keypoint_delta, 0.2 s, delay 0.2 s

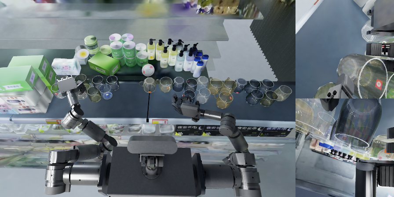R 259 942 646, 30 22 93, 92 20 -34, 111, tips -60 -34 151, -96 -160 147, -72 -180 144, -6 -90 63. L -476 908 700, 14 98 11, -82 5 57, 51, tips -57 79 131, -78 163 130, -32 137 121, -11 105 33. Camera 1013, -1 82 57, 100 1 0

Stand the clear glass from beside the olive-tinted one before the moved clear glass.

R424487464452499488471506527t500500500i500500500m500500500r500500501 L517394489507499502495501502t500501499i499501500m500501500r500500499
